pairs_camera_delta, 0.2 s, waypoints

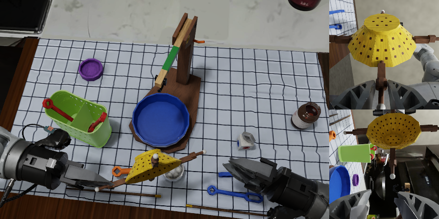R 140 109 617, -91 -38 20, 1 -48 -88, 34. L -111 145 573, 97 26 -3, 7 -38 -92, 13. Camera 806, 0 -42 -91

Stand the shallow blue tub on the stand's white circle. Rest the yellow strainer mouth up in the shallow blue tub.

R: position x=-6 y=+7 z=-4 rotation rx=+2.7 ry=-1.6 rz=+0.8 grip=+1 | L: position x=+0 y=+0 z=+0 grip=-13
